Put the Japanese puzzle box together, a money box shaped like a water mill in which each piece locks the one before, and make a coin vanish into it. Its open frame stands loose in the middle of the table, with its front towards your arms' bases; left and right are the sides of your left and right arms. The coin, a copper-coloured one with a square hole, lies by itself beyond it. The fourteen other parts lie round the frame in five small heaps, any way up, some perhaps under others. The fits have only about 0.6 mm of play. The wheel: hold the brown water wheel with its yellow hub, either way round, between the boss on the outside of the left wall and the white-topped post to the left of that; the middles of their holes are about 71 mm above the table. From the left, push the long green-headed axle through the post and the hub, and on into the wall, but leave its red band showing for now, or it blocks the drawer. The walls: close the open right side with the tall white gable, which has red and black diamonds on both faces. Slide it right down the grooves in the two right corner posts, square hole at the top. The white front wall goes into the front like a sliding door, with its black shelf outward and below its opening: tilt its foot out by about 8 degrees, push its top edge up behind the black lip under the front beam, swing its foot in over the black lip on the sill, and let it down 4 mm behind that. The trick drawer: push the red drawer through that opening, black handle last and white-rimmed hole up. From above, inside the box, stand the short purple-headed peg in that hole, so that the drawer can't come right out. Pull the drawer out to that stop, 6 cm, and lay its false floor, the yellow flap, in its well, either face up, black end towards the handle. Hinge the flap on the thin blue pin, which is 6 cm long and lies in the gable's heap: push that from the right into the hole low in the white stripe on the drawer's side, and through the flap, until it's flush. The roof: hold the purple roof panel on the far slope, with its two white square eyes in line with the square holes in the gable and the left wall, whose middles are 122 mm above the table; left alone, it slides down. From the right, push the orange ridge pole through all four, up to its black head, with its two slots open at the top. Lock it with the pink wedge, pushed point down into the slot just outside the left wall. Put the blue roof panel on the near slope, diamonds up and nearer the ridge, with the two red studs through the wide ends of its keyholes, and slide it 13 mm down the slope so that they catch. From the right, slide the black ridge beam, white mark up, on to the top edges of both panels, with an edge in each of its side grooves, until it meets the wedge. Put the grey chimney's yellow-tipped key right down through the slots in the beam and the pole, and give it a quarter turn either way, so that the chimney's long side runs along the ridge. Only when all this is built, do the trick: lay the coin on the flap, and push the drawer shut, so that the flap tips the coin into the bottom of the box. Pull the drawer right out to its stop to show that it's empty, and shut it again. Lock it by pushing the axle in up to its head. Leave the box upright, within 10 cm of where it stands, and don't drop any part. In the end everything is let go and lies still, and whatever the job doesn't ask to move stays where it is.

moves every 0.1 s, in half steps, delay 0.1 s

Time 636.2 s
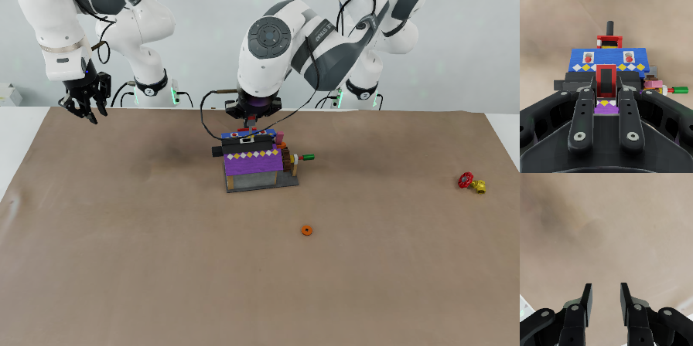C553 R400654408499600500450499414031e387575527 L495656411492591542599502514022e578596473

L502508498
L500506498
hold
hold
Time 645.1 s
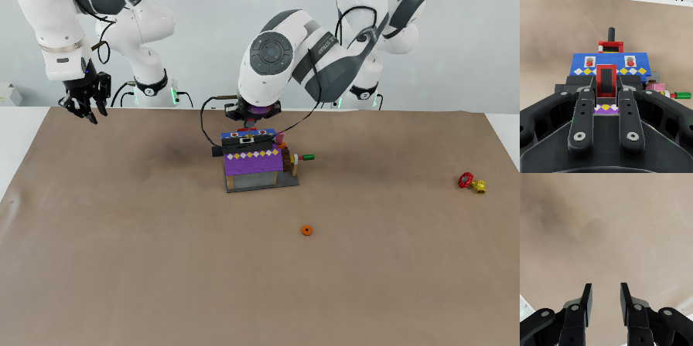C553 R399654408499600500450499414031e387575527 L494656412490587548599503514022e577599470

L504500502
L504500502
L504498502
L502498502
L502498504
L502498504
L502498504
L502496504
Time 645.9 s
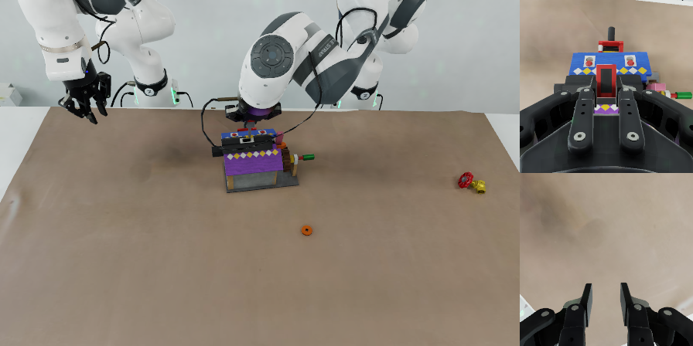C553 R399654408499600500450499414031e387575527 L494657412490587548599503514022e577599470

L502496504
L502496502
hold
hold
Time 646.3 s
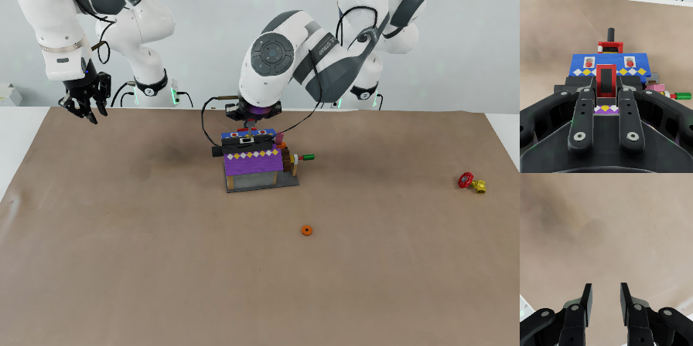C553 R399654408499600500450499414031e387575527 L495656412490587548599503514022e577599470

hold
hold
L500502498
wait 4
L498506500
L500510500
L500514500
L500516500
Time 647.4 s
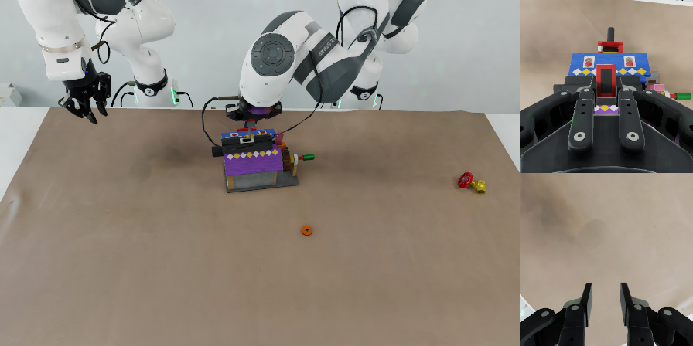C553 R399654408499600500450499414031e387575527 L495657412490587548599503514022e577599470

L502518500
L502522498
L502524500
L502530498
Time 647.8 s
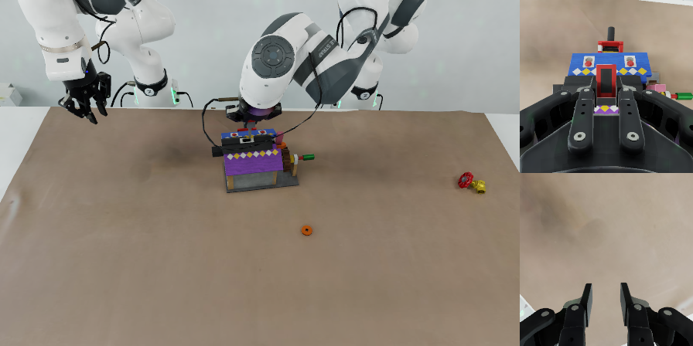C553 R399654408499600500450499414031e387575527 L495658412490587548599503514022e578599470

L502536498
L502540498
L502546498
L500500500500500500490
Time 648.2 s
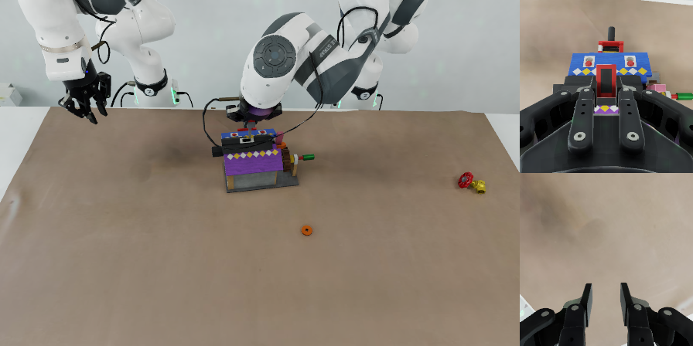C553 R399654408499600500450499414031e387575527 L495658412489587548599504515022e578598471

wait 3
L500494500
L500488498
L500488498
L500482498
L502476498500502496490
L502474498
L502472496
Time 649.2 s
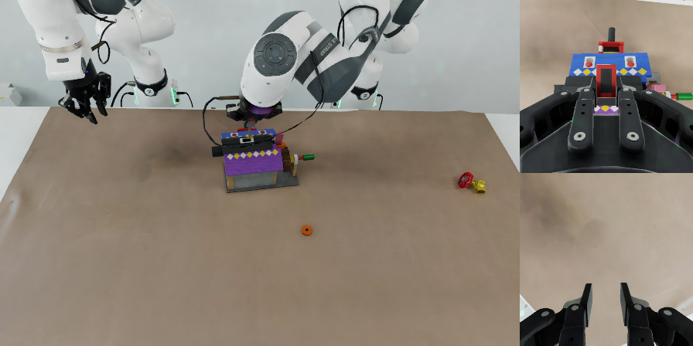C553 R399654408499600500450499414031e387575527 L495656412489587548599504514022e578598471

L500474492
L500480492
L498488492
L496494494
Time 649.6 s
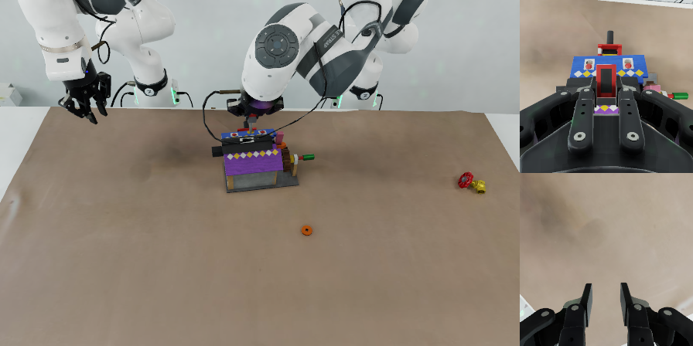C553 R399654408499600500450499414031e387575527 L495653412489587548599505514022e578598471

L496498494
L496498494
L494500492
L494500490
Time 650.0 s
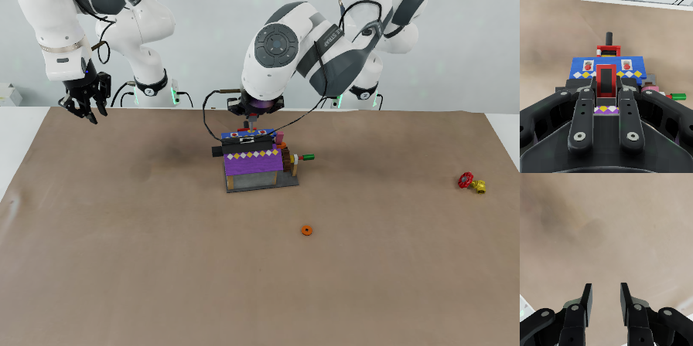C553 R399654408499600500450499414031e387575527 L496653413490587549599503514022e577599470

L494500492
L498498494
L500498498
L502496500
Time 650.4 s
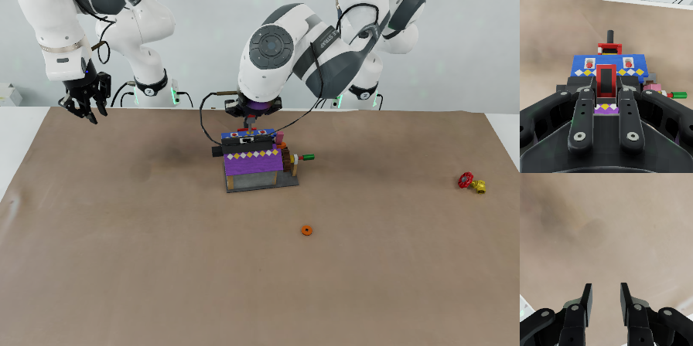C553 R399654408499600500450499414031e387575527 L495653411491587548599503514022e576600469

L504498502
L504498502
hold
hold
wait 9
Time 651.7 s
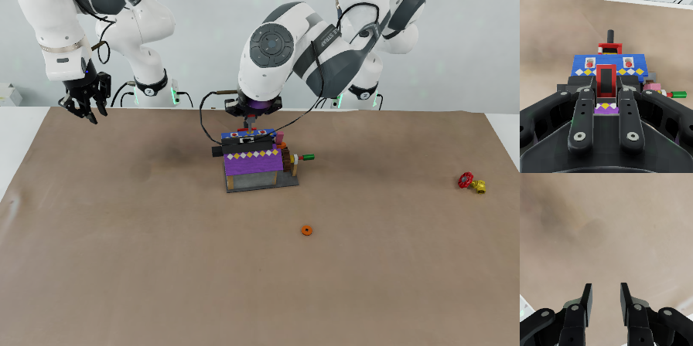C553 R399654408499600500450499414031e387575527 L495652411491587548599503514022e576600469

L502504502
L502504502
L502504500
hold
hold
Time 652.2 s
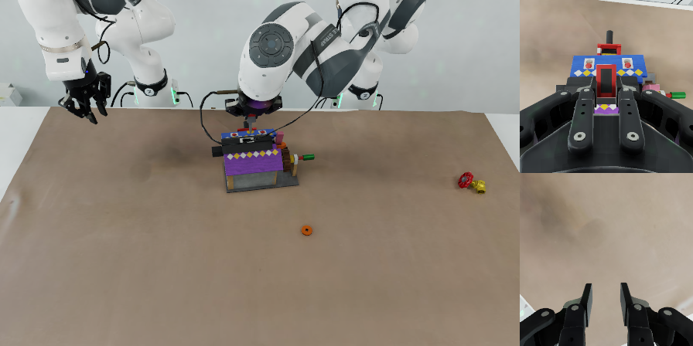C553 R399654408499600500450499414031e387575527 L495653412491587548599502514022e576600469

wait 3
L498506496
L498510494
L498510494
L500508496
L498504496
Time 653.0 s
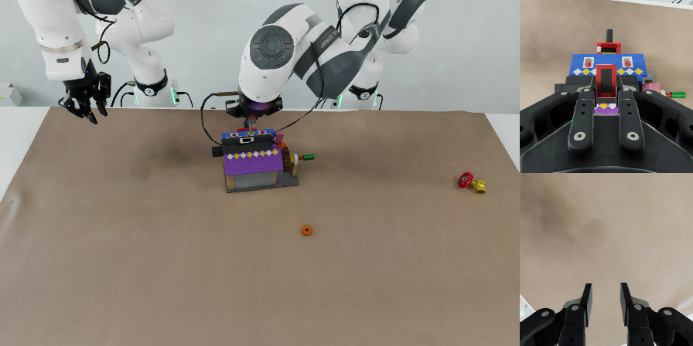C553 R399654408499600500450499414031e387575527 L495654411491587548599502514022e576600469

L498502496
hold
hold
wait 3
L500506498502500500490
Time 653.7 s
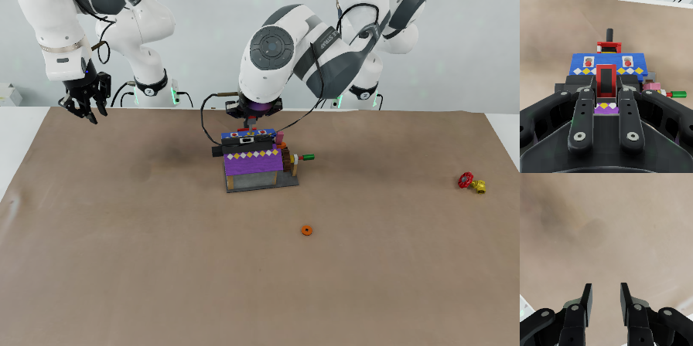C553 R399654408499600500450499414031e387575527 L495654411491587548599502514022e577600469

L500512496
L498512498
L498512498
L496510498
L496508498
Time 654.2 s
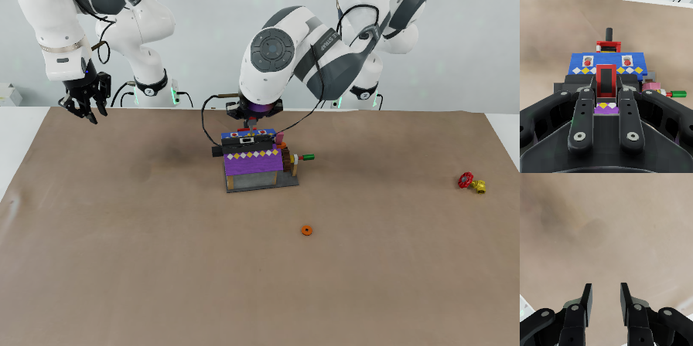C553 R399654408499600500450499414031e387575527 L495654411491587548599502514022e577600469

L496506498
L496506498
L496504498
L498502498
hold
